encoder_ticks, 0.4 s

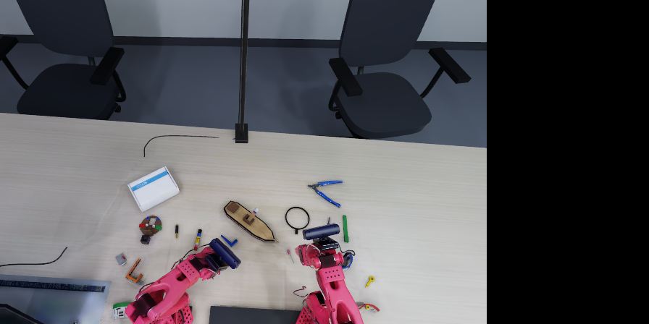R joints -15 -54 49 67 91, 158 -146 95, 46 11 -88, 23 -97 0, 18. L joints 42 -41 67 30 -95, 136 63 43, 41 -34 -84, 73 68 8, 22. Camera -105 24 878, 57 0 -82, 4 -100 3
1882,1429,2611,2807,3087,18,2521,1586,2816,2395,971,22

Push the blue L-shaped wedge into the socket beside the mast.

1882,1429,2611,2807,3087,18,2490,1970,2411,2594,963,23
